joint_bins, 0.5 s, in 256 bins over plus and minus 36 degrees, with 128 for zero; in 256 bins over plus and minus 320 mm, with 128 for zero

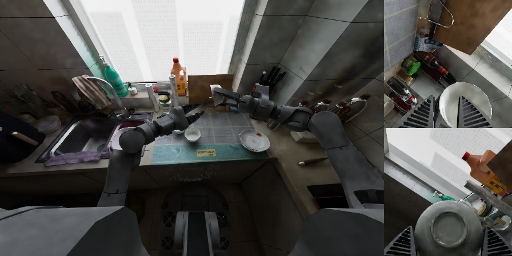R joints -55 -45 10 -108 99 -52 20, 532 -101 332, 51 86 -2, 47 -30 -83, 98. L joints 74 9 0 -137 -147 10 49, 480 -13 289, 67 -73 -14, 53 34 78, 33. Base. Head 0 50. Camera 50 25 650, 64 0 -76, 1 -100 0

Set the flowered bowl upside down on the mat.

128 128 128 128 128 128 128 121 116 165 135 134 169 147 122 72 128 128 128 128 128
